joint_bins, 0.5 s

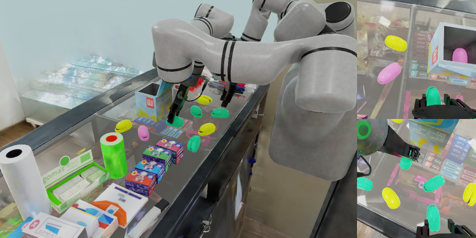R joints 75 74 -114 -126 -94 -101 258, 264 -86 62, 24 11 -96, 43 -90 0, 41. L joints -83 -86 125 96 111 95 -270, 384 45 34, 35 -4 -94, 10 -99 8, 41. Camera 9 683 463, 42 -75 -51, -87 -49 0

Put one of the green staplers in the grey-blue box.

128 128 128 128 128 128 128 171 130 126 130 128 131 126 129 54
